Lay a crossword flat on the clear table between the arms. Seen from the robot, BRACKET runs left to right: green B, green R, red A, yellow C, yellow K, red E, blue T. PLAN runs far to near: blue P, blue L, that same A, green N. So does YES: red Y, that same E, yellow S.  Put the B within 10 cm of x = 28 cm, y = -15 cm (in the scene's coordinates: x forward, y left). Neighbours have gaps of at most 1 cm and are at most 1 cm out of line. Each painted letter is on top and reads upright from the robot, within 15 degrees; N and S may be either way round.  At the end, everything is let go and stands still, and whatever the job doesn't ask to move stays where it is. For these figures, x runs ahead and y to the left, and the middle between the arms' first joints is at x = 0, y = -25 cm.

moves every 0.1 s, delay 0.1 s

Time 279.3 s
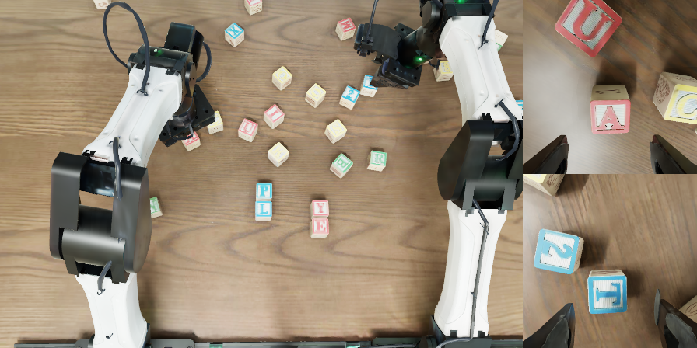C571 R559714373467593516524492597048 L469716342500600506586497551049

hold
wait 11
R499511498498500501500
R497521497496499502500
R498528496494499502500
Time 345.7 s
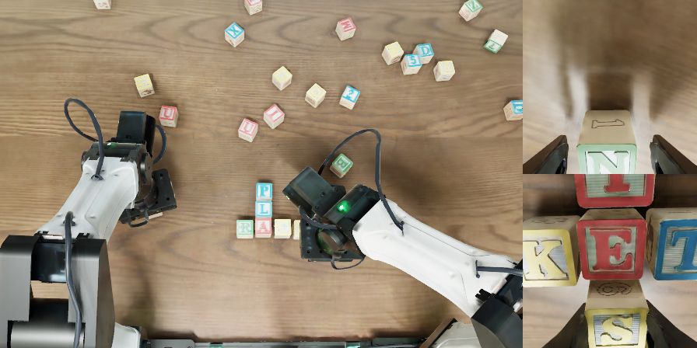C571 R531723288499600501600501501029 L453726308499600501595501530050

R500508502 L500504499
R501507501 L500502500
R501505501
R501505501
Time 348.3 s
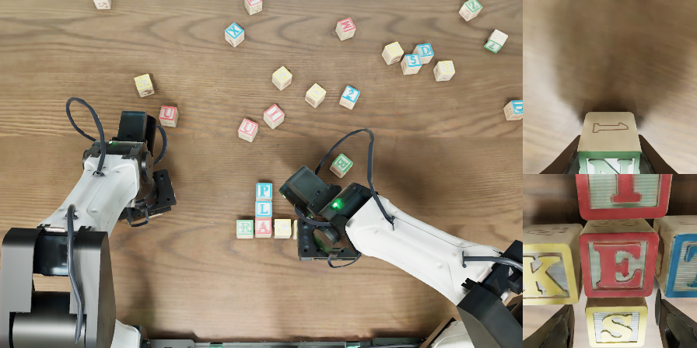C571 R530725289499600501600501502049 L453727307499600499595501530029

R500464500508500507500 L500455505516500500490
R501468507506507505500 L511460505513503499490
R502473515502515503500 L522468504508506499490
R502480524501518502506 L534479502504507499490
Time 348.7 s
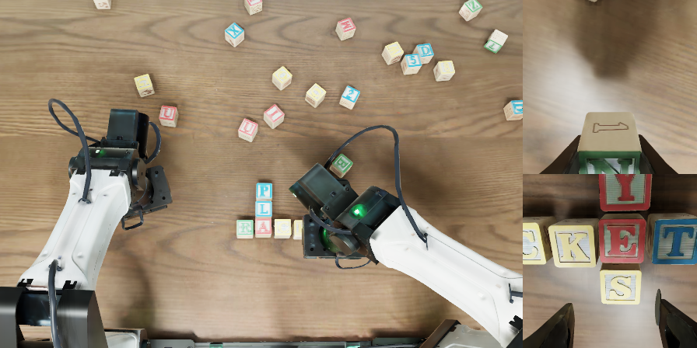C571 R529715290493599507600507500049 L454715308500599510596498529029

R505486530500520501506 L543483500504507498490
R507492530499518500500 L545485498504505497490
R509496529498518499500 L545486495503504497490
R510496529498517499500 L545487493503503497490
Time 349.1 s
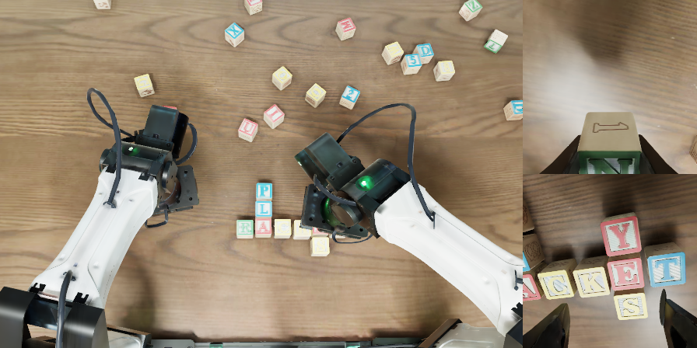C571 R529709300492599511598510482054 L467712308502599511598496519029

R511496530498517499500 L545488491503503496490
R513498529498517499500 L544490488502503496490
R515499529498518499500 L543491485502503496490
R516500529498518499500 L543492483501503496490
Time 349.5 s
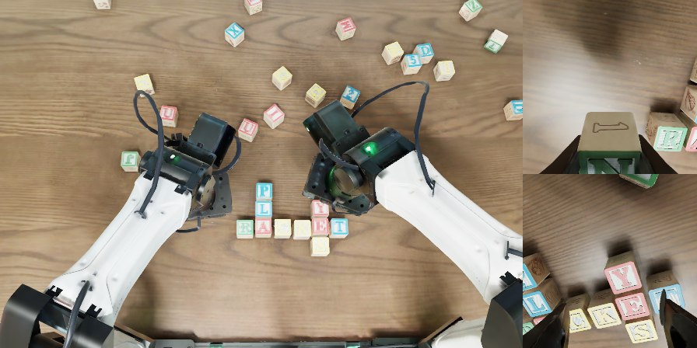C571 R531707311493599512593511466054 L481710305505599512599494512029

R512501519498513499500 L529494488501501497490
R513502519498512499500 L528495485501500497490
R515502521498513499500 L532497481500502497490
R518503527499515499500 L538498477500503497490
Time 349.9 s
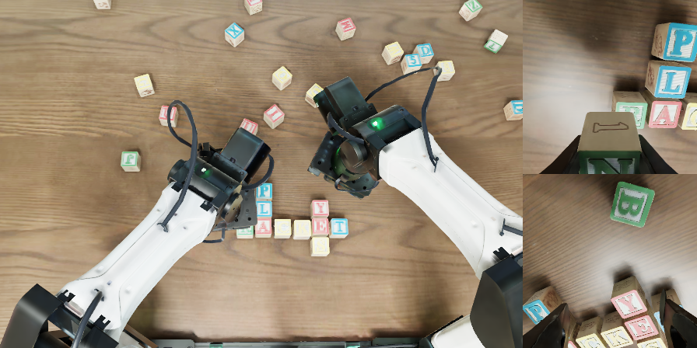C571 R534706319493599512588512454054 L491709299507599511599492508029

R515504518498512499500 L528498484500502497490
R514507515498513499500 L524501486500501497490
R514509513498514499500 L522504487501502498490
R514510513498515499500 L522507484500503498490
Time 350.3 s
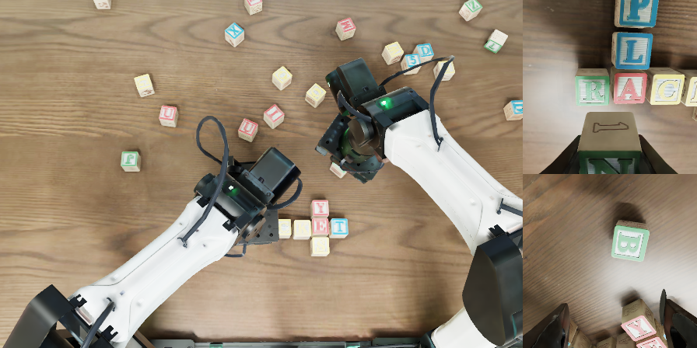C571 R538707325494599513581512443054 L500709294510599511599490504029

R512509512498513499500 L516508485500503499490
R509511509498509498500 L508511489498501501490
R507512506498506498500 L502515491497500503490
R506513503497504498500 L500517492496500504490
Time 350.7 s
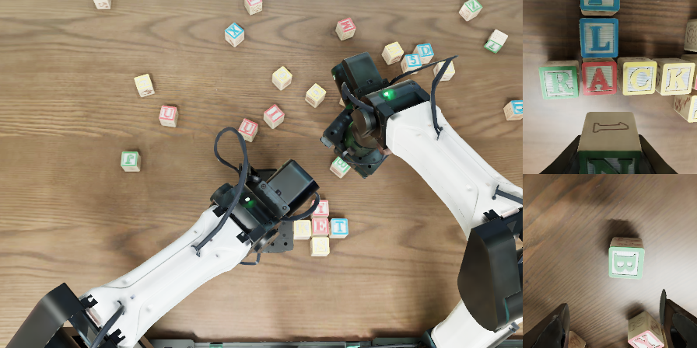C571 R540709328495599512575511435054 L505710292512599511599488501029

R506513502497503498500 L500515492497501503490
R505513502497503497500 L500514493497501503490
R505513502497502497500 L500514493497501503490
R505512502497502498500 L499514493497501503490
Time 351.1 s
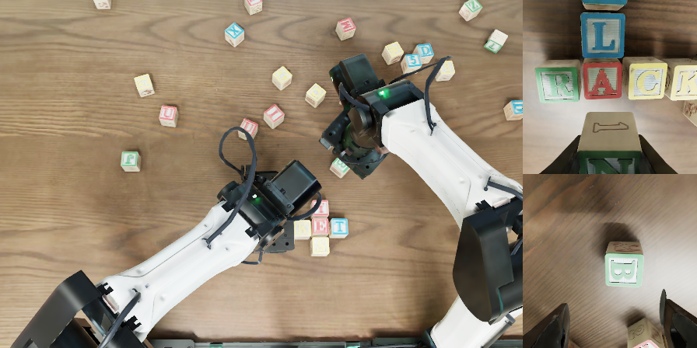C571 R540712328496600509575509434054 L505713292509599509600491501029

R505508502498502498500 L500510493
R504505502 L500507493
R504504502 L500506493
R504504502 L500506493
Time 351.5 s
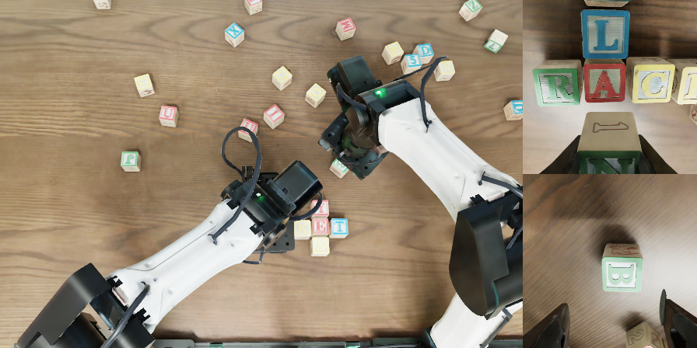C571 R541714328497600507575507434054 L505715292508599507600492501029

R504504502 L500506493
R505504502 L499506493
R504503502 L498505495
R504502502 L499502497
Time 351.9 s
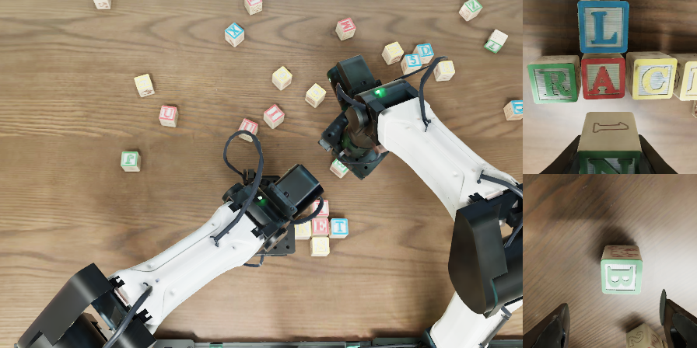C571 R541715328498600507574506433054 L505716290507600507600493500029

R502501501
hold
hold
hold
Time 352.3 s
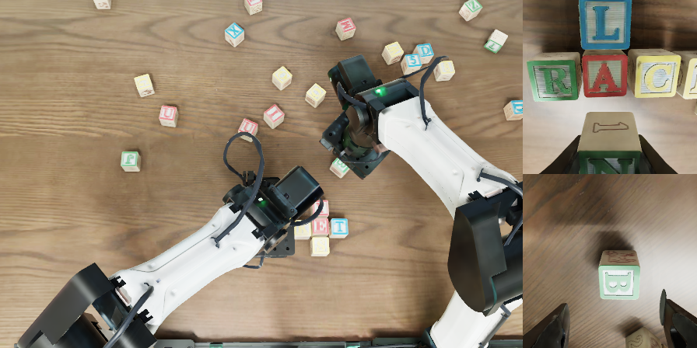C571 R542715329499600507574506433054 L505716290507600506600493501029

R501510499498500499500 L499506497497500501490
R502519499496500497500 L499511494495500502490
R502518498496500497500 L499510494495500502490
R502518498496500498500 L500510496496500502490
R500515499497499499500 L501509498497500502490
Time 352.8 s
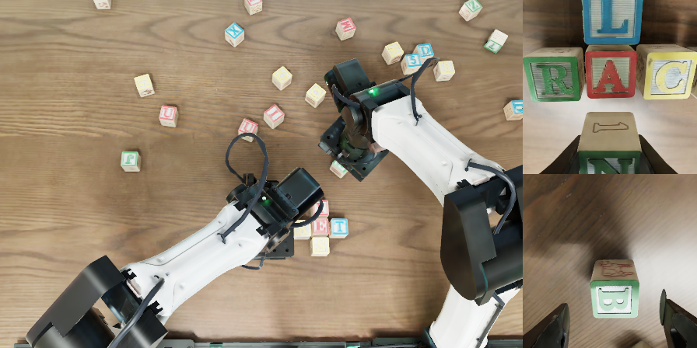C571 R542720329501600503574501432054 L505719289504600503600496501029

R500514499497499499500 L501509499497500502490
R500513499 L501509500498500502490
R499509500 L502509501498500501490
R500507499 L502507501
